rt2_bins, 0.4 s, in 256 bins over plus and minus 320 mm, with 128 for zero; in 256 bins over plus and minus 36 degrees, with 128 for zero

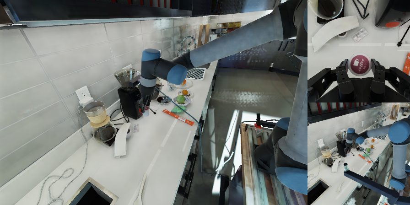R 620 75 205, 23 1 -97, 2 -100 0, 47. Camera 288 525 591, 44 -72 -54, -88 -47 -8

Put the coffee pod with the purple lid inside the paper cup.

0 133 93 130 127 129 121 233
